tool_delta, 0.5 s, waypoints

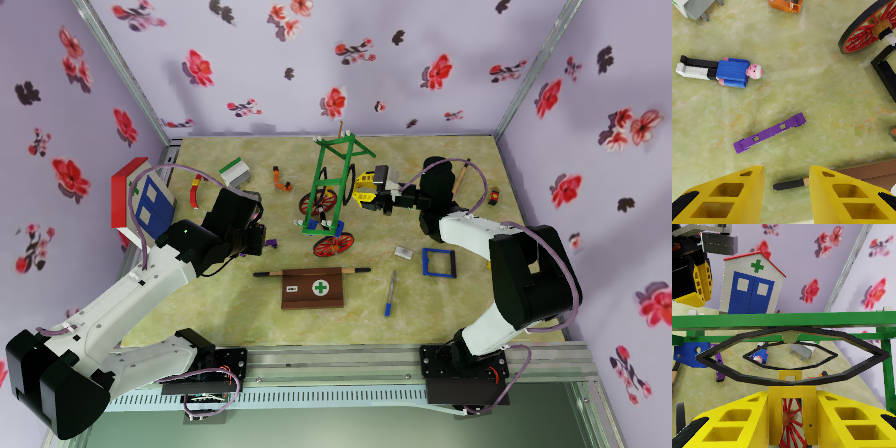R 49 626 461, -97 9 23, 19 -32 93, 24. L -199 674 369, 6 82 57, 99 2 -14, 26. Camera 847, 0 86 50, 100 0 0

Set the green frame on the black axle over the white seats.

R497499500500499501476 L500500500500500500501
